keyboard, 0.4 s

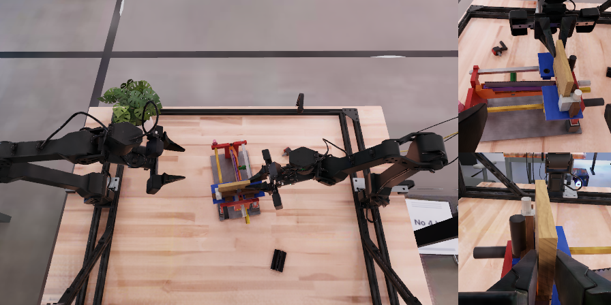R 49 860 304, -96 25 -15, -15 0 99, 10. L -142 748 326, 85 53 5, 7 -1 -100, 79. Camera 1029, -1 90 43, 100 1 0

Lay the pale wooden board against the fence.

R> f1 w1 z11
